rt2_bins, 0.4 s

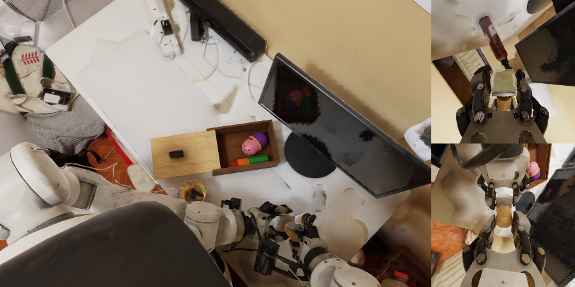R 357 -107 213, 15 48 -87, 66 60 44, 35. L 371 -75 147, 75 -45 -49, 66 61 44, 48. Camera 200 -2 1041, 17 22 -96, 79 -61 0

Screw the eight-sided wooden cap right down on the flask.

0 127 129 127 126 129 127 255 128 128 128 128 128 128 245
